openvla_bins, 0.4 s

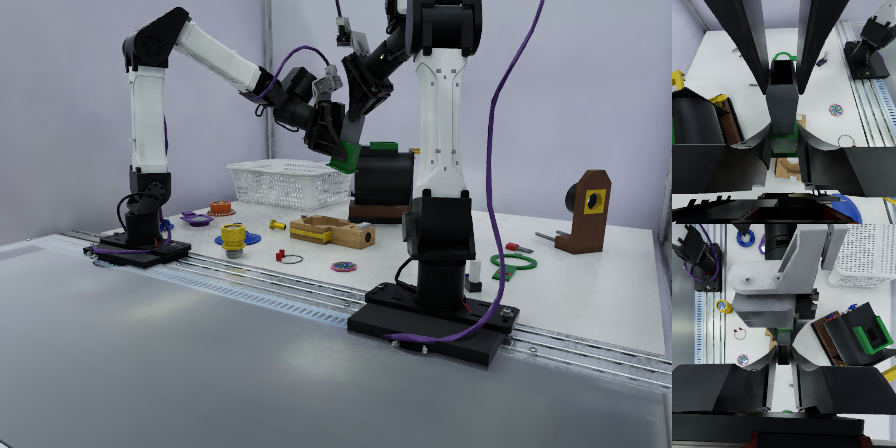R 39 -232 1003, -66 51 55, 51 -22 83, 21. L 23 -155 1034, 82 40 -40, -51 23 -83, 32. Camera 284, 0 -97 -23

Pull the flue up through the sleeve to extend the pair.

128 132 129 126 129 128 1 128 127 128 128 129 127 0
